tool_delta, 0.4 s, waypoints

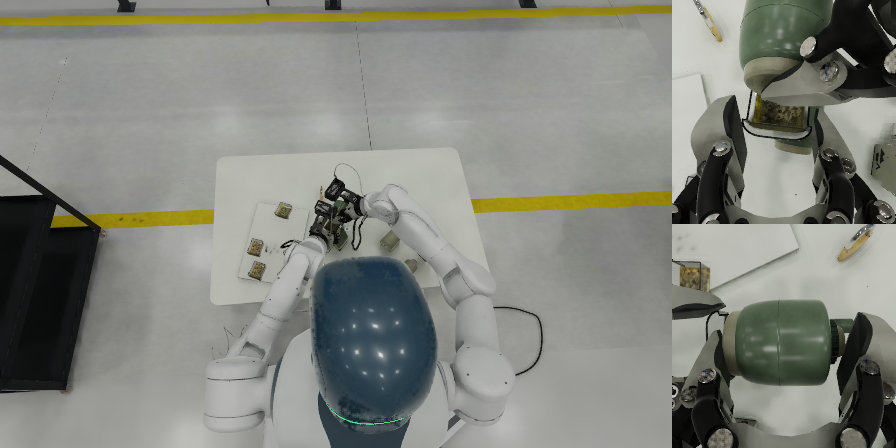R 29 1144 561, -59 76 26, 50 10 86, 87. L 1 1161 507, 30 64 71, 92 1 -39, 54. Camera 1298, 2 91 41, 100 -2 0

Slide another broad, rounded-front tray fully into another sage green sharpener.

R500500500500500500459 L502501503500500500480
